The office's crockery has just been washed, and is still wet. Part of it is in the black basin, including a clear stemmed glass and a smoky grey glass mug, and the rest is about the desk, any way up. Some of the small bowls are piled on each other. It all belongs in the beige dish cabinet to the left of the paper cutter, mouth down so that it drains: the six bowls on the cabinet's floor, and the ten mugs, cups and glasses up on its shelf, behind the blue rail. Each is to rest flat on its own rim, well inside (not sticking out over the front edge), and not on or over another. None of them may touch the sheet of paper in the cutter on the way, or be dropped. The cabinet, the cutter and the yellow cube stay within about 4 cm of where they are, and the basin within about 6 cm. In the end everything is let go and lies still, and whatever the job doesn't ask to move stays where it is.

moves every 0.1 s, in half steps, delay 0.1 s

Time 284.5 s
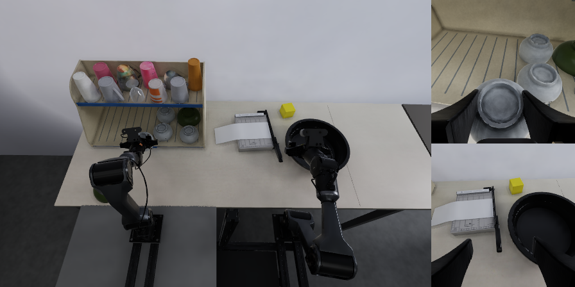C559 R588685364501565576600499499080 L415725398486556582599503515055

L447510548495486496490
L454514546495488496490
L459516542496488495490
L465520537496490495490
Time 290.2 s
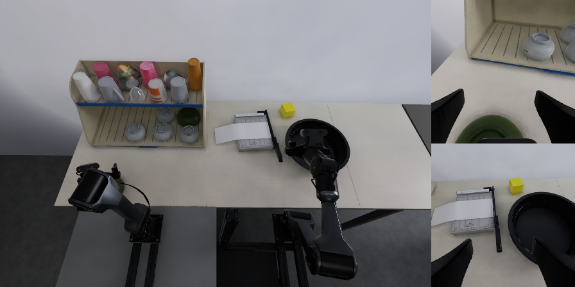C559 R588685364501566576600499499080 L380725355480550584598504521094

L504502458504504495500
L500502456504502495500
L504502471504502495500
L504500478
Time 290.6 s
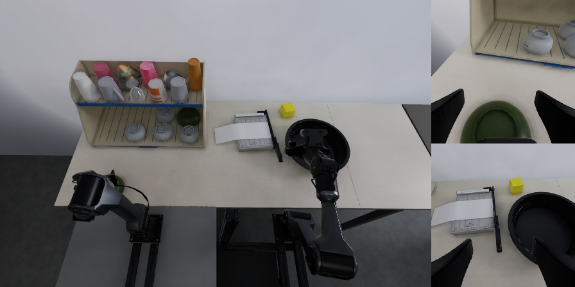C559 R588685364501566576600499499080 L380725348481550584598504520094

L503500480
L500500480
L500500483
L499500484
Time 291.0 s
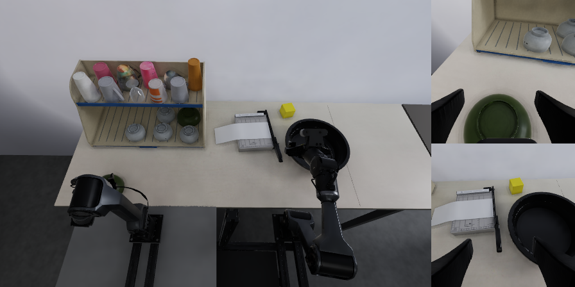C559 R588685364501566576600499499080 L380725344481550585598504520094

L499500484
L499500484
L500498487
L502498494
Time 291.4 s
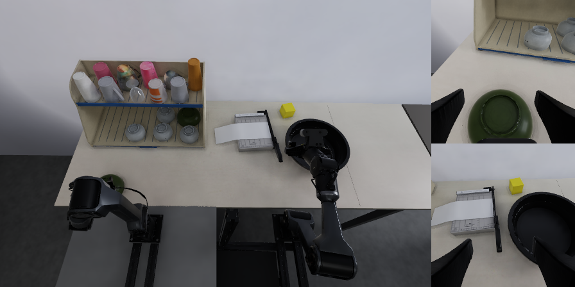C559 R588685364501566576600499499080 L379725341481550585598504520094

hold
hold
hold
hold
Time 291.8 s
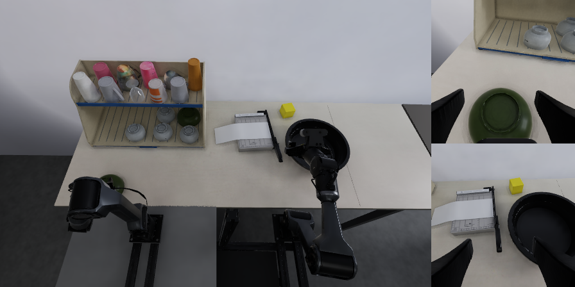C559 R588685364501566576600499499080 L379725340481550585598503520094

hold
hold
hold
hold
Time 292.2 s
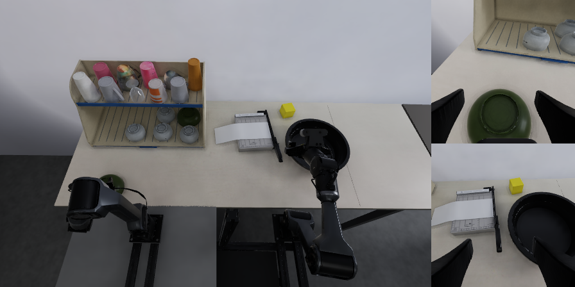C559 R588685364501566576600499499080 L379725340482549585598502519094

hold
L498520503498502499500
L496538505498504499500
L494550508498504499500
L493554510497504500500
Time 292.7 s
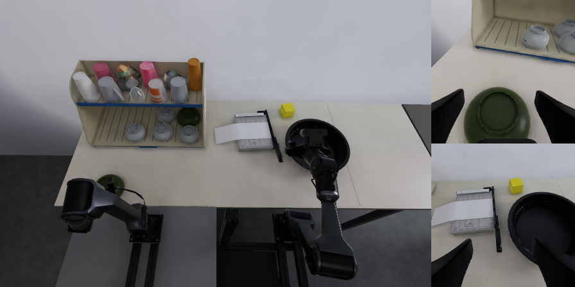C559 R588685364501566576600499499080 L380728341484549586598499518094

L493552510
L494550508495502504500
L494542508495502504500
L495538506495502504500
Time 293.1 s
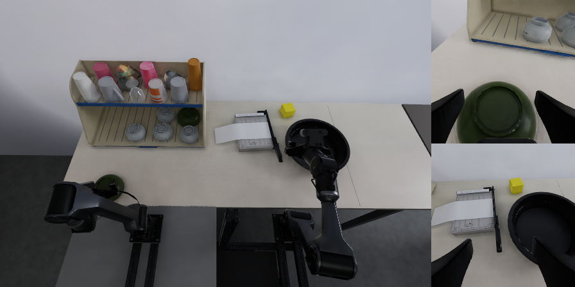C559 R588685364501566576600499499080 L379736342487549586599498517094

L496530505
L498526503
L497516500
L497510500
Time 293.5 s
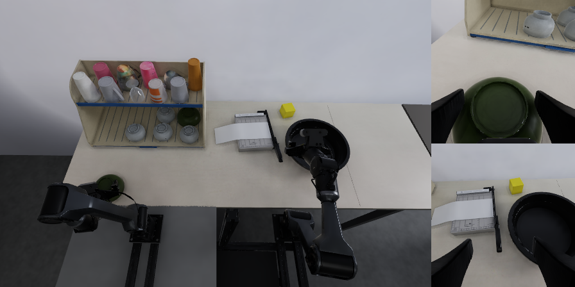C559 R588685364501566576600499499080 L379740343487549586599498516094

L497506500
L500506500
L500506500496500502460
L500506500496500502460
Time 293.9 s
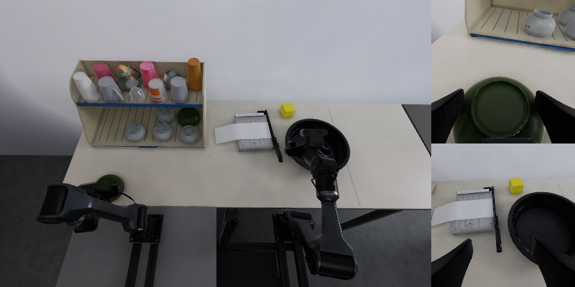C559 R588685364501566576600499499080 L379741343487549586599499516087

L500506500497500500460
L501508496496500499460
L501506498496500499460
L501506498496500499460
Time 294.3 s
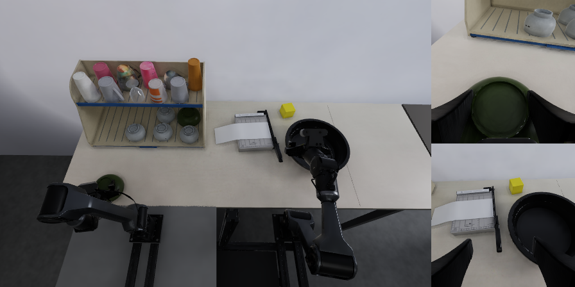C559 R588685364501566576600499499080 L379741344486549586599500516070

L500488497497500500490
L500468497499500502490
L500446497
L503426502
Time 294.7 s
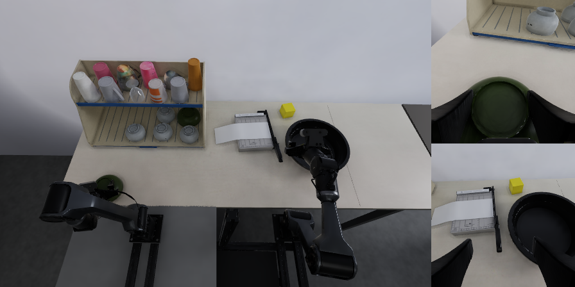C559 R588685364501566576600499499080 L378739343485552584599501517070

L506440505507502500490
L505462504507502500490
L504478505507502500490
L502480507507502500490
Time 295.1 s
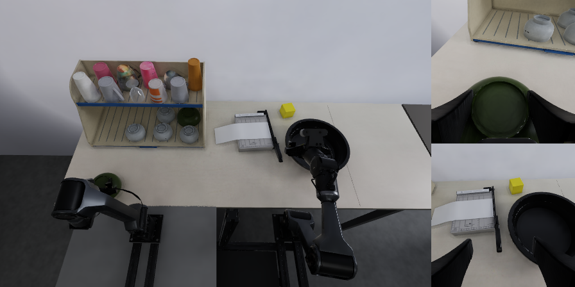C559 R588685364501566576600499499080 L378733343485552584599501517070

L501480506507502500490
L501482506507502500490
L501484506506502502490
L500488503
